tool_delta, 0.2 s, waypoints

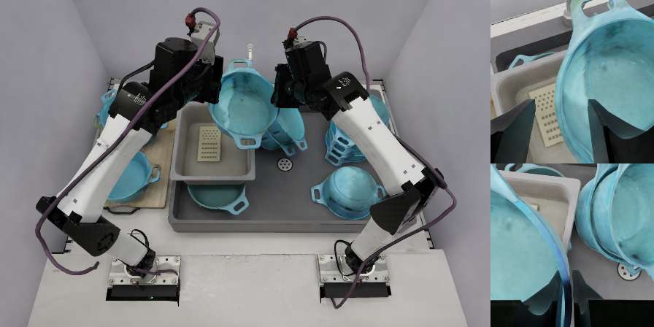R 89 635 559, -32 63 71, 95 24 21, 8. L -79 558 543, 31 43 85, 94 0 -34, 46. Camera 975, 1 87 50, 100 -2 0

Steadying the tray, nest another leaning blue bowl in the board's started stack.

R500500500499499500492 L472499547500500500499
